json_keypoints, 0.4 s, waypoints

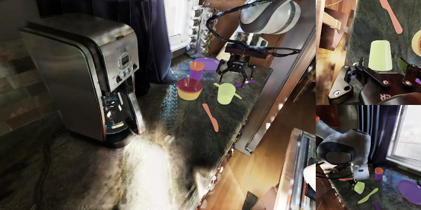R 410 -124 82, -5 17 -98, 97 25 0, 88. Camera 258 541 428, 52 -60 -61, -75 -67 1
{"arm": {"points": [415.2, -144.7, 199.7, 357.4, -137.5, 81.7, 462.1, -111.0, 81.5]}}

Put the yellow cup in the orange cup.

{"arm": {"points": [437.3, -199.6, 181.8, 369.0, -152.8, 79.5, 473.5, -125.3, 79.3]}}
